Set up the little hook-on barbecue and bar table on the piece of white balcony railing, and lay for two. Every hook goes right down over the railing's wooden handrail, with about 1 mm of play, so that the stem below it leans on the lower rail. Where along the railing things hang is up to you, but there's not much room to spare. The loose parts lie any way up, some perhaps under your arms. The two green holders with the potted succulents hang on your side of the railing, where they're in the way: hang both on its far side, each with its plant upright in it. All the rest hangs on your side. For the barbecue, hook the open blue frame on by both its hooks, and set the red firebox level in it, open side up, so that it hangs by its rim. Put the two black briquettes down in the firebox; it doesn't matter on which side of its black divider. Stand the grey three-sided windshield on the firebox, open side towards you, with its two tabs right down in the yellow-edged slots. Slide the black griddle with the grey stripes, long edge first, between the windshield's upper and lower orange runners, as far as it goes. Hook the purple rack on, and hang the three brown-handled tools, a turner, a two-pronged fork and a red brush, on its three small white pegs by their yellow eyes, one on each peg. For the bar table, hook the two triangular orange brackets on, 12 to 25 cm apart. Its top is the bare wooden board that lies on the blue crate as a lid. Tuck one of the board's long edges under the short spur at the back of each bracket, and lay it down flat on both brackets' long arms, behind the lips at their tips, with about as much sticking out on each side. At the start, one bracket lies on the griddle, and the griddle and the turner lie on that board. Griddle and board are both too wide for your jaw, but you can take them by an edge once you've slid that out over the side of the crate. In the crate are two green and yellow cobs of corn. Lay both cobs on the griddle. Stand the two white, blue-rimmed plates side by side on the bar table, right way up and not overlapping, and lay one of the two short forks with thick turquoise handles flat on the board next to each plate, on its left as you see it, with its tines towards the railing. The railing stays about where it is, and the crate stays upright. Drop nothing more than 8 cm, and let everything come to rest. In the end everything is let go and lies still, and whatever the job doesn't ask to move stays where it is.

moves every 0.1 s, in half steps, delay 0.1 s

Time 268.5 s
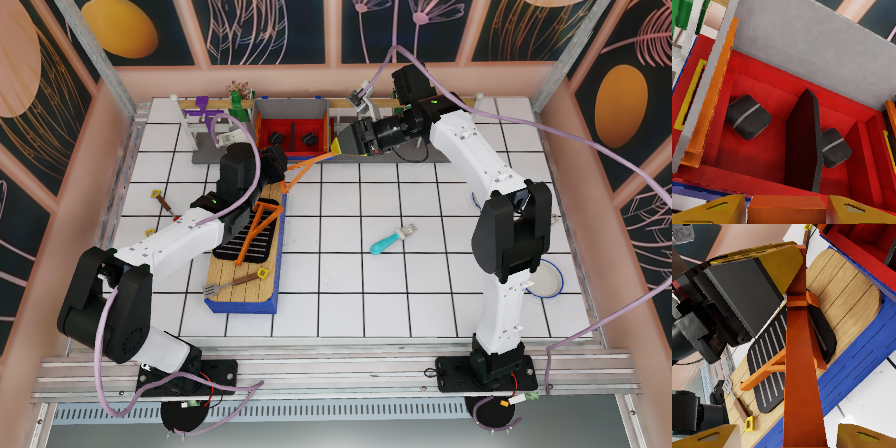C561 R502678388410544497534575557036 L466690399517539591589454503026

R482522499
R484524500504500497500
R486524501503502499500
R488526501
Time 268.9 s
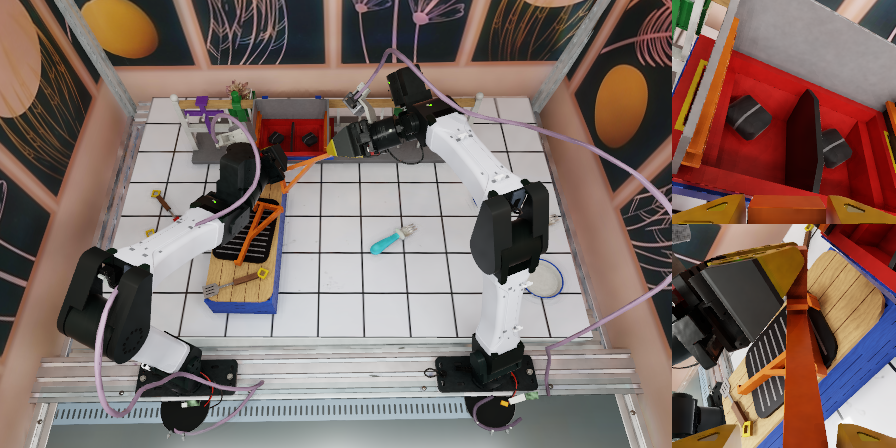C561 R500680388410544497534574558036 L466690399516538591589454504026

R489526499
R491518500
R491512500
R492512498
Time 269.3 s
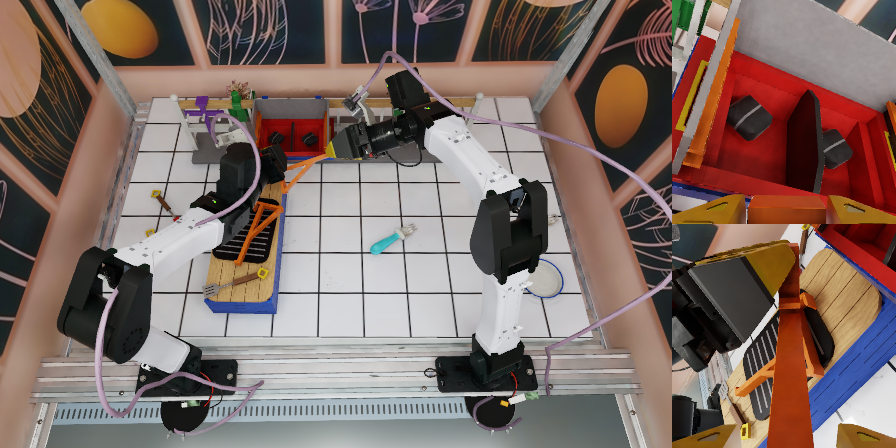C561 R500681388410544497535575556036 L466690399516538591589454504026

R492512498
R492512498
R493508496
hold
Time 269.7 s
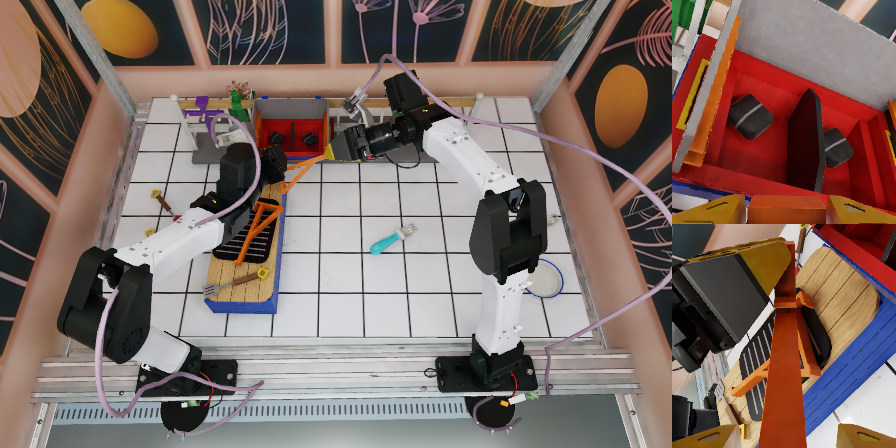C561 R499683388410544497535575557036 L466691399516539591589454504026

hold
R502492501
R503490499
R503492499
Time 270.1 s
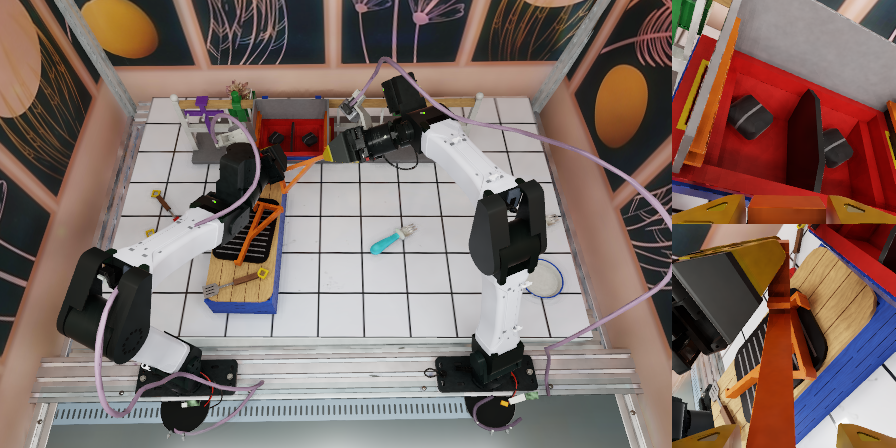C561 R499684388411545497535574558036 L466690399516539591589454504026

R503492499
R501492498
R501492498
R503492499
R501492498
R501492498
R501492498
R501492498
R501492498
R501494498
R501496498
hold
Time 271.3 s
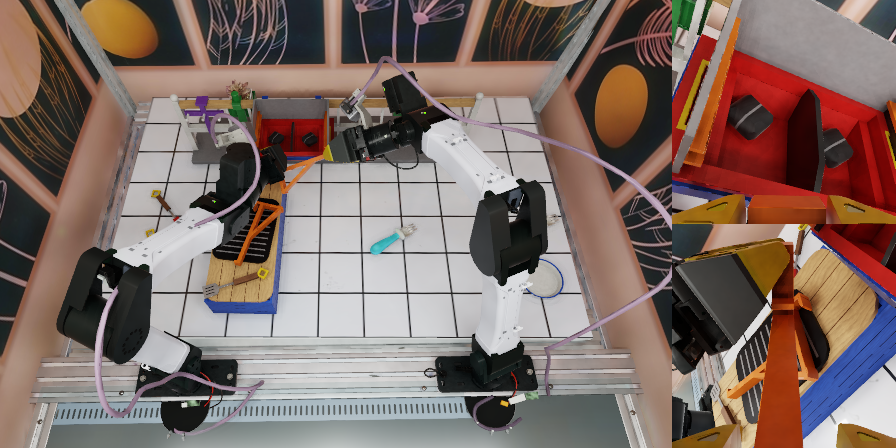C561 R499683388410544498535573558036 L466690399516539591589454504026

hold
hold
R500502500498500499470
R500500500498500499470
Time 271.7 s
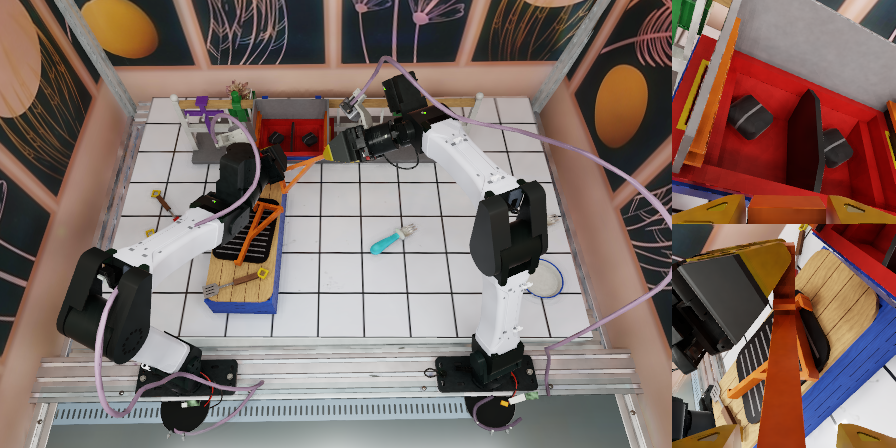C561 R499683388410544498535573558036 L466690399516539591589454504026

R500500500498500499486
R503502504499500497492
R503502504499500497492
R503504504499500497492
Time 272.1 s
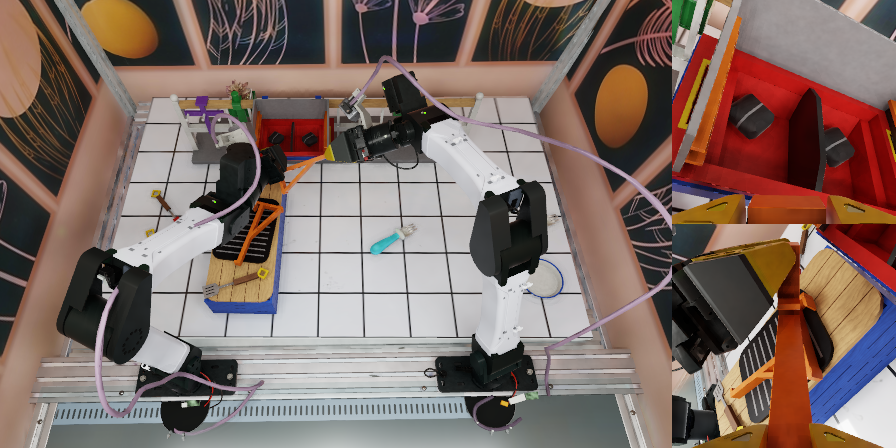C561 R498683387410544497534574558016 L466690399516539591589454504026

R503506504
R501508503
R499508502
R499508502
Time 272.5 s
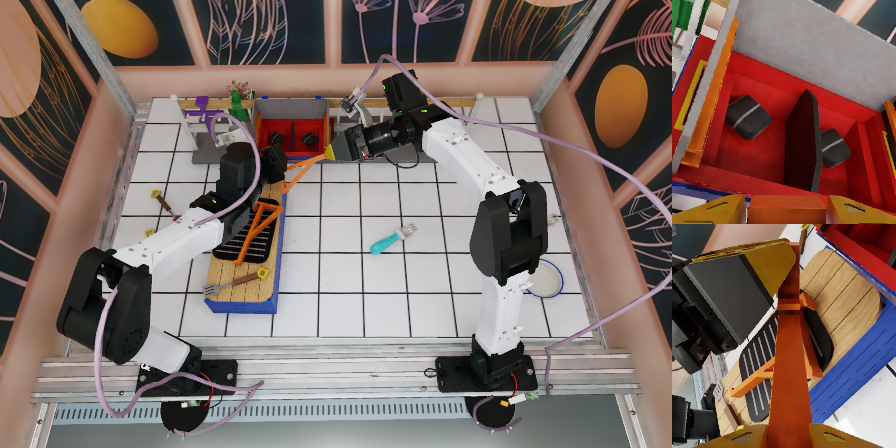C561 R499682387411545497535573558016 L466690399517539591589454504026

R499508502
R499508502
R499508502
R499508502
R499508502
R499508502
R499508502
R499508502
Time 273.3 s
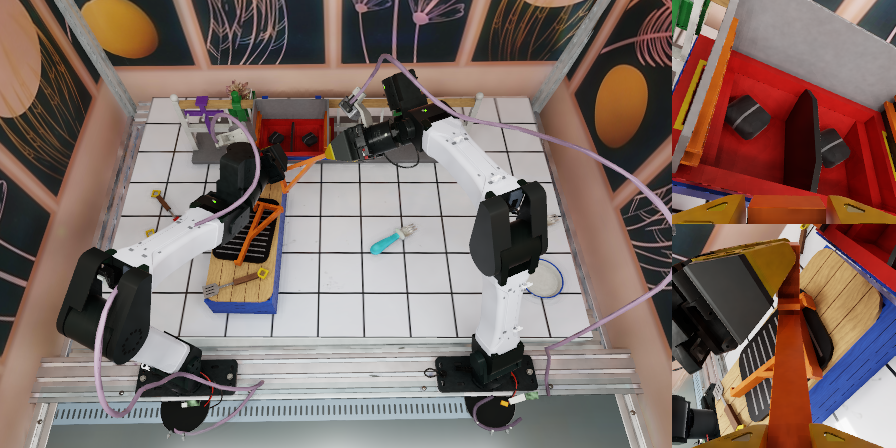C561 R499682387411545497535573558016 L466690399517539591588453504026

R500508500
R500506500
R500506500
R500506500
R500506500
R500506500
R500506500
R500504500
R500504500
R500504500
R500504500
R500504500
hold
L502500501501502498515
R500504500 L502500501500502500515
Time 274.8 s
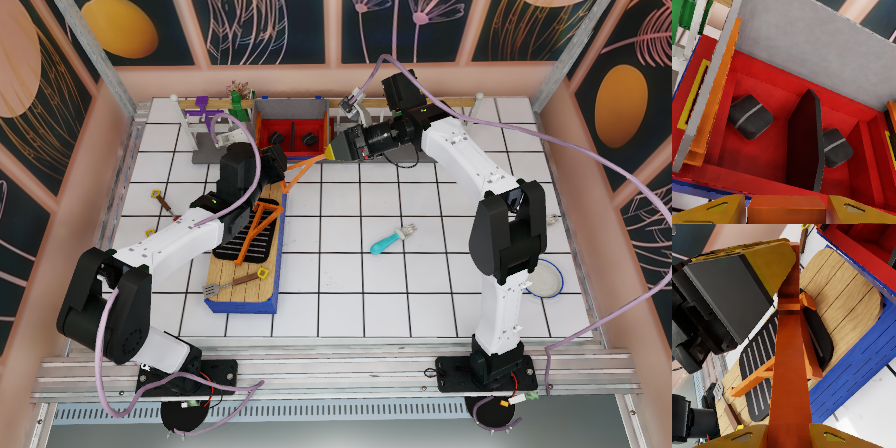C561 R499682387411545497534573558016 L466690398516539591589454504027

L502500501501502498512
R502492496 L501506498
R502488496 L501508498
R500488496 L499508497
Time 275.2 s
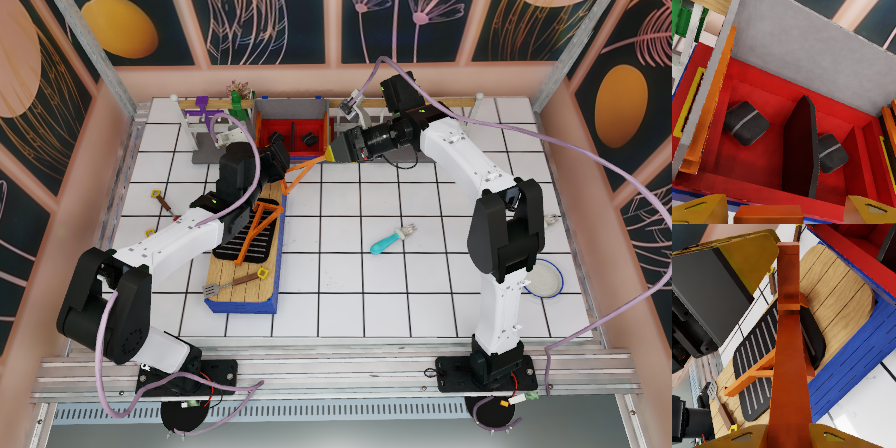C561 R499684388411546497536573558016 L466689399516537591589454503040

R500488496 L499508497
R500488496 L499508497
R502488496 L499506497
R502488496 L499504497
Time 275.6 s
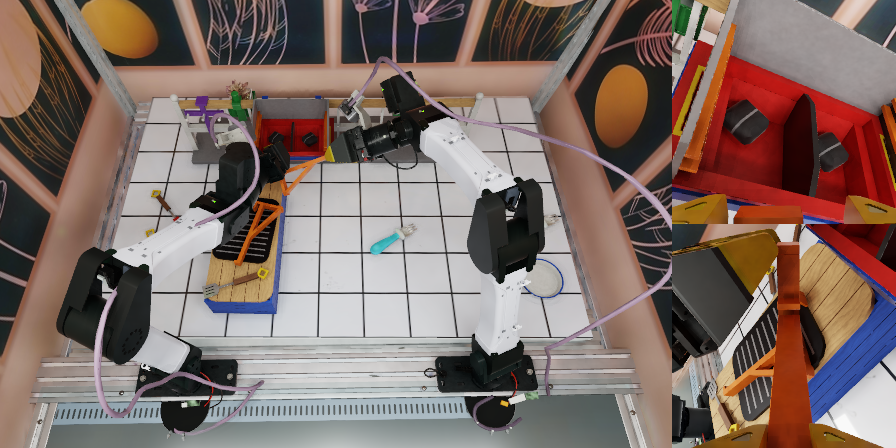C561 R499685388411546497536574558016 L466690399517538591588453503040

R499486497
R499486497
R499486497
R501486498
R501486498
R501486498
R499488497
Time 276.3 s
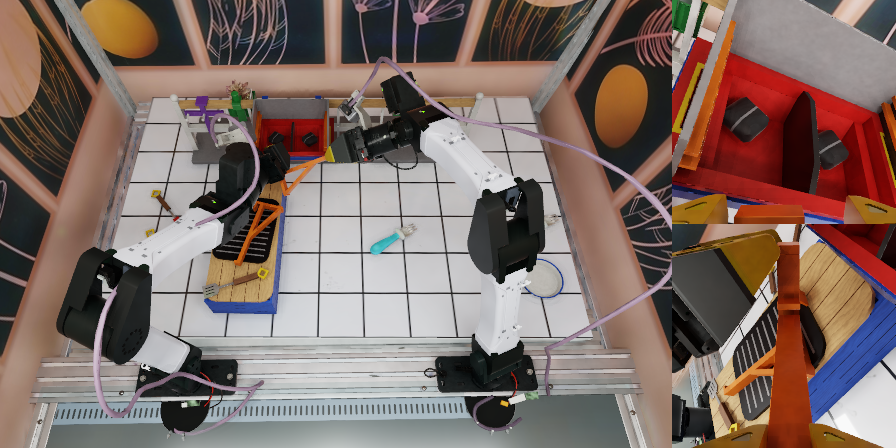C561 R499685388411546497536574558016 L467690399517538591588453503040

R498492499
hold
hold
hold
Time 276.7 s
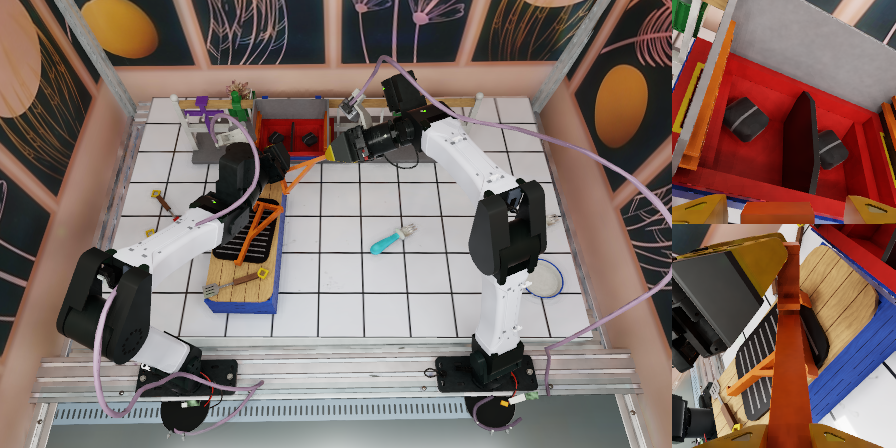C561 R499683387411545497535573558016 L467690399517538591588453503040

L496502486497500501500
L494500474496498503500
L491508457493498505500
L489518449489498508500
R499500502 L489508449492496507500
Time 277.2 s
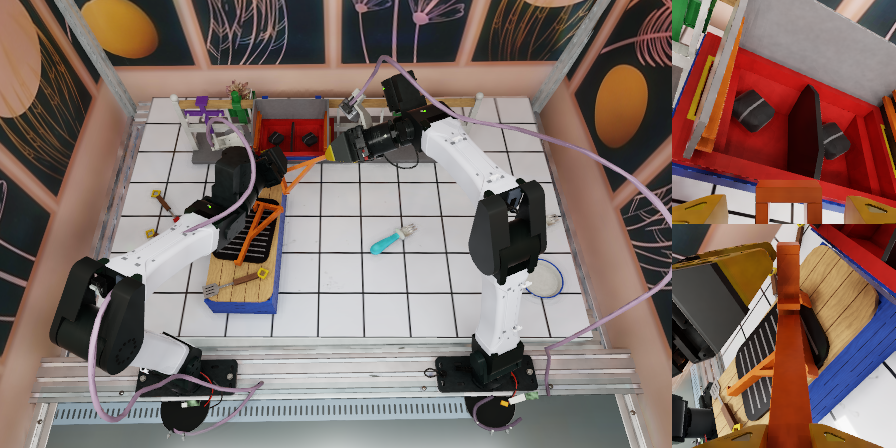C561 R499683387411545497535573558016 L465689396517538591588453503040

L490494451494496506500
R513484500507506499490 L492478468501496503500
R528468499514512499490 L492470482505496498500
R548458492522520493490 L495486493
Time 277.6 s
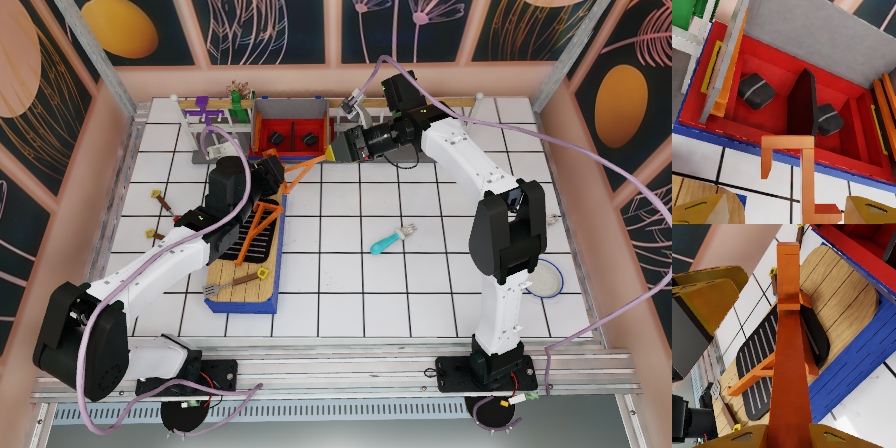C561 R499683387411545497535573558016 L464686388518538591588453502040

R566454492529528488490 L496502495
R575458490534534484490 L496508498498496504500
R577466487535538482490 L496508498497496505500
R559484495526532485490 L498506499
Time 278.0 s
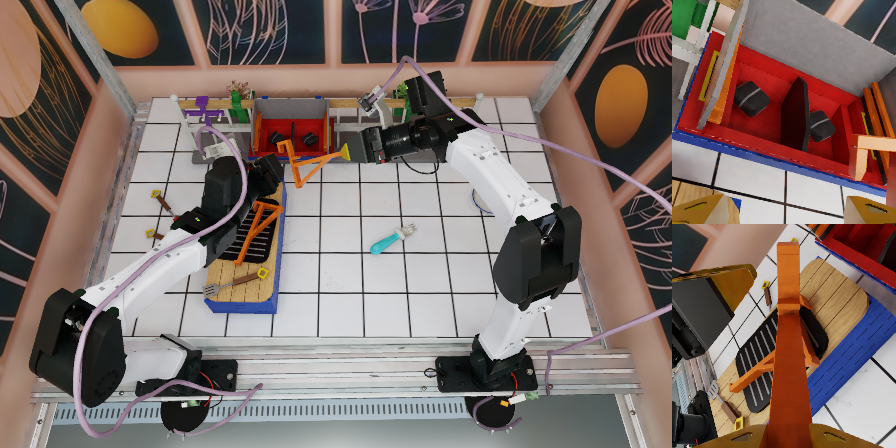C561 R508673381413547512543565562016 L464685388518537591588452502040

R556486494528536486490 L498506499
R558486493530540487490 L497504501
R559482479532546487490
R553464474538546489490
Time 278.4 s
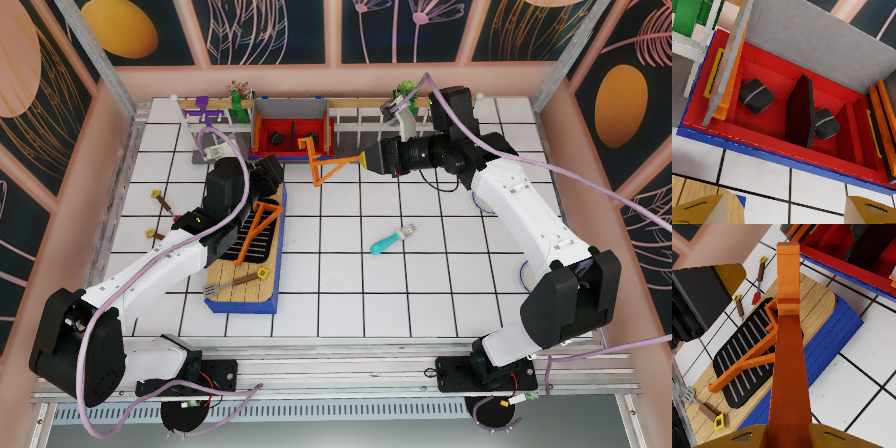C561 R517669375418549529556555562016 L464685387517538591588453503040

R552454483540550492490
R549458485538552493490
R555468495536554492490
R560474503535558494490
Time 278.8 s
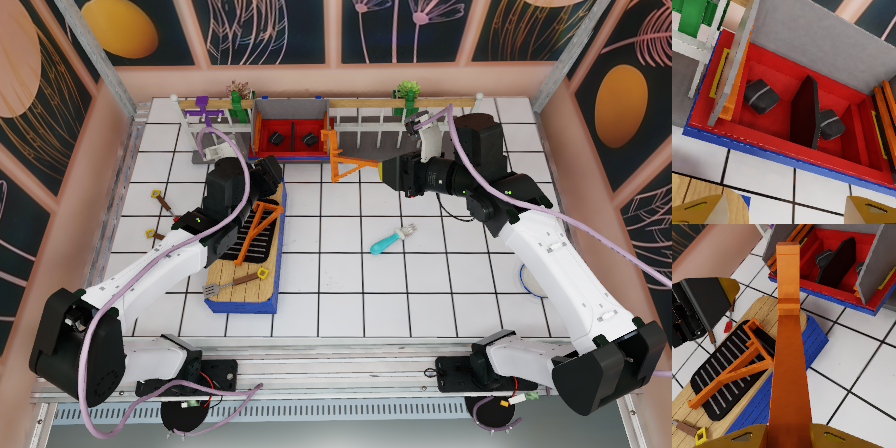C561 R524662365427544552568543560016 L463685387516538591589454504040

R559482518538558493490
R557486528538560493490
R542494552539560491490
R531498569539562491490
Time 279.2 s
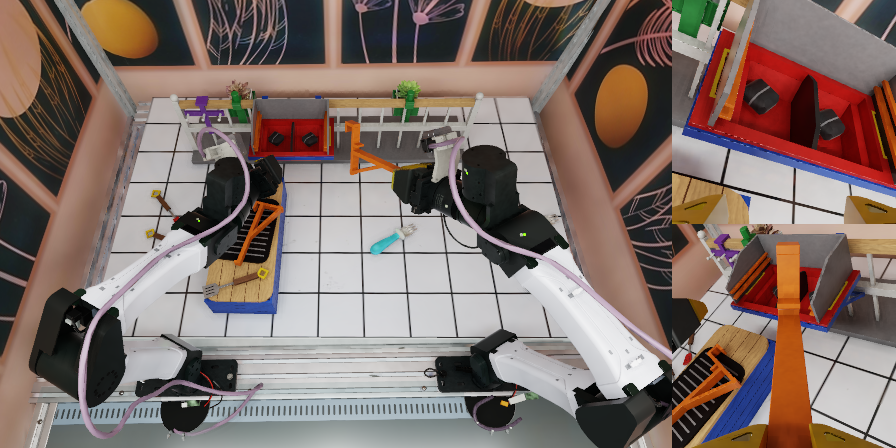C561 R530660362440538571580532551016 L463685387516538591589454504040

R515502587540560489490
R505502600541560490490
R497508607543560491490
R496512605543558491490
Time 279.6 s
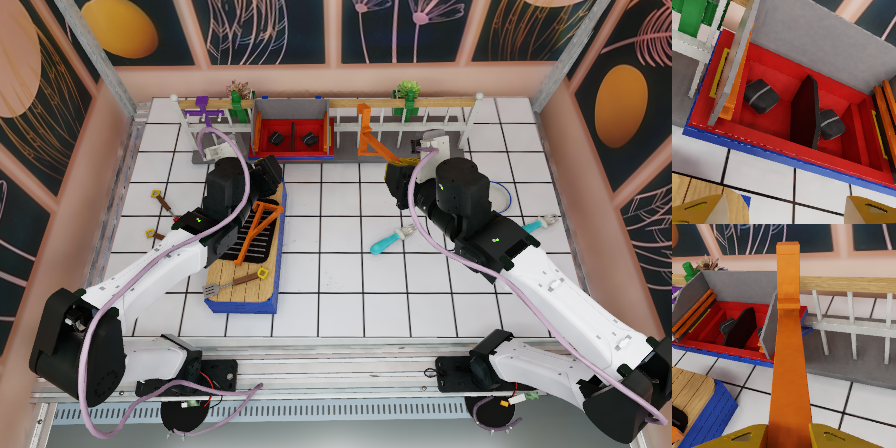C561 R530663369456531584589522539016 L463686387516538591589454504040

R499518595545556492490 L502496501
R501520587544554494490 L502496501
R509508559536544497490 L502496501
R511516547531540496490
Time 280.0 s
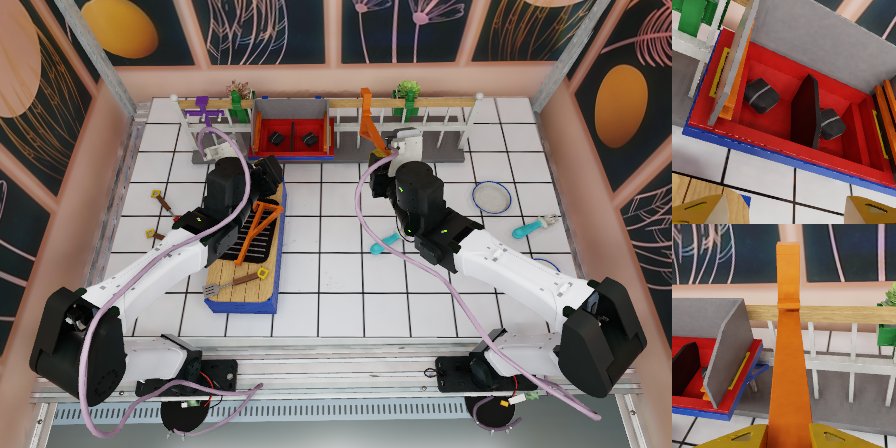C561 R525673384477521595597510521016 L463686387515539591589454504040

R512524541531538496490
R512528533525534495490
R516548538517530493490
R522542539514528494490
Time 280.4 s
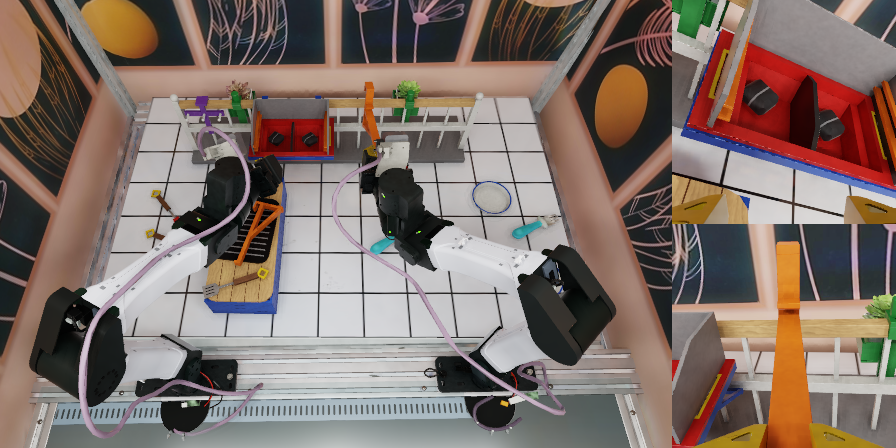C561 R524679390488512599599505512016 L463685387516538591589454504040

R524530536514526496490
R519524540511520497490
R517510541510516498490
R512500545512512499490
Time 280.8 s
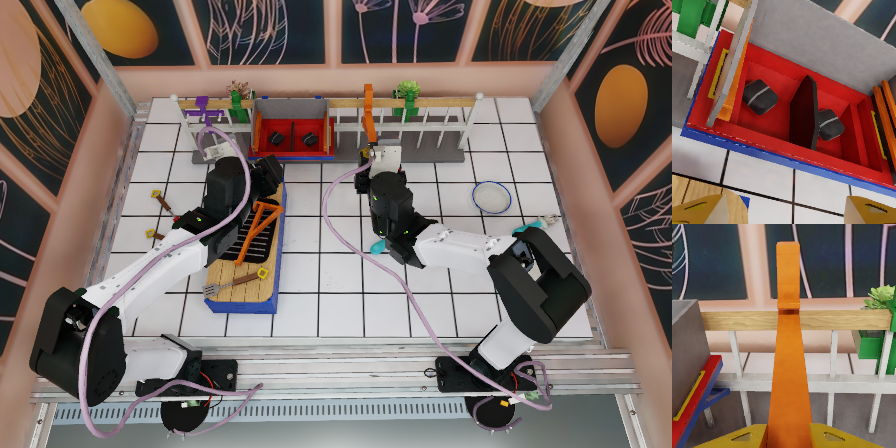C561 R523685395492510599600503508016 L464685387516538591589454504040

R504492539511510501490
R502492530509508500490
R502498522507508499490
R506508519505508498490
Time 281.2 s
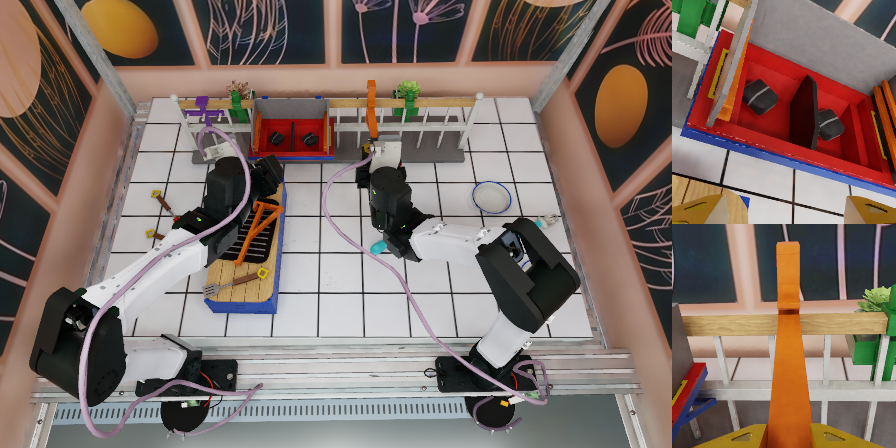C561 R524686399494509599600503506016 L464685387516538591589454504040

R508514518504510497490
R508516518503510495490
R509516516503510495490
R509512516504510497490
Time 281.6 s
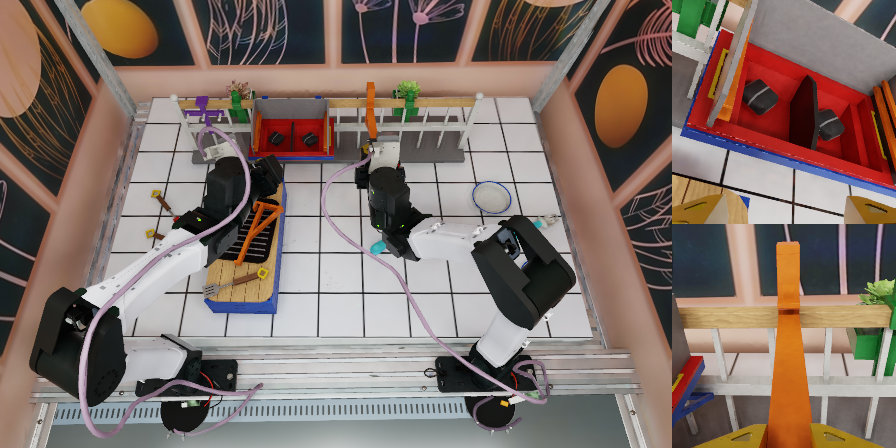C561 R524688400494510599600502506016 L464685387516538591589454504040

R509506514505510498490
R509500514505510498490
R509500514505510498490
R509500514505510498490
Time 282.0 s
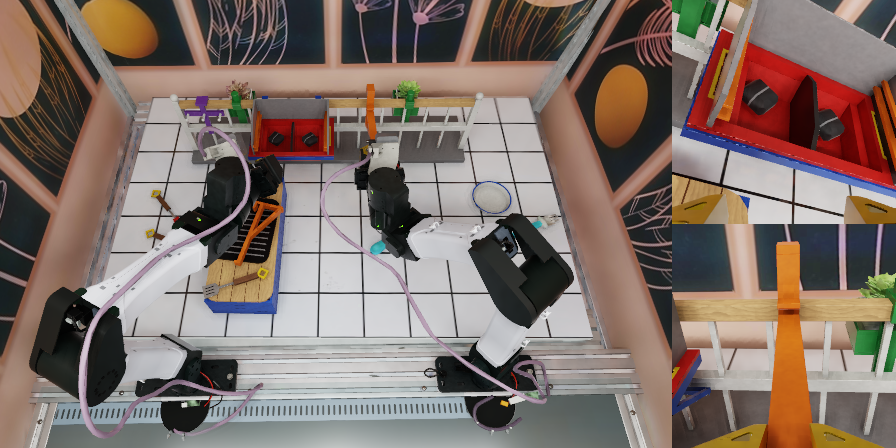C561 R524689400494511599600501506016 L464685387516538591589454504040

R509500514505510498490
R508498511505508498490
R511492506504508500490
R510490503504508500490
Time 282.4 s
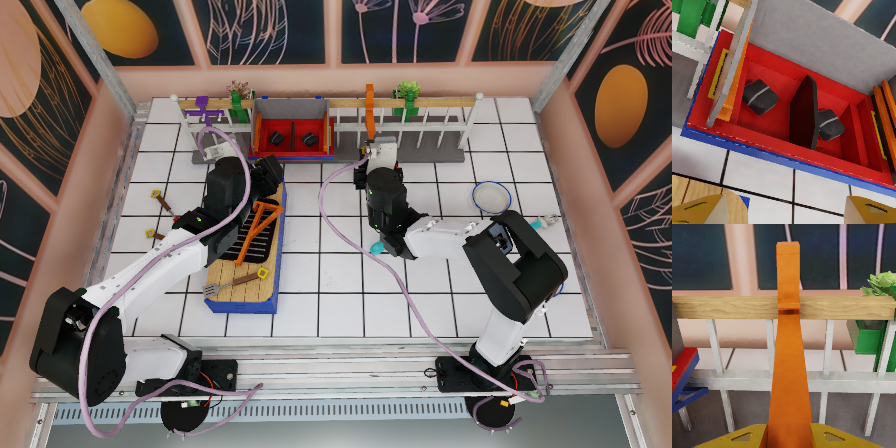C561 R524690401495510599600500505016 L464685387516538591589454504040

R508492502504506502490
R504498500
R500504500
R500506500
